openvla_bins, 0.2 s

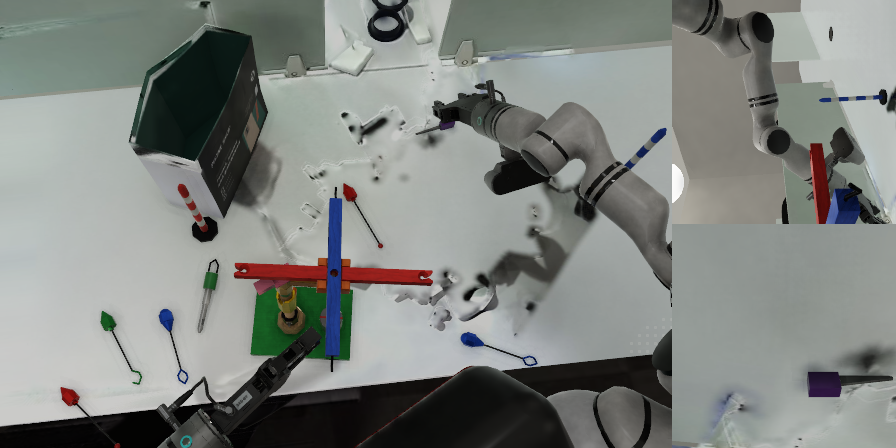R 199 -208 1065, -23 -33 91, -94 31 -13, 40. L -34 139 721, 72 -63 29, -7 35 93, 28. Camera 1017, 0 -36 -93

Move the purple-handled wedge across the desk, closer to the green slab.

130 126 133 129 129 130 164 128 128 128 128 128 128 114
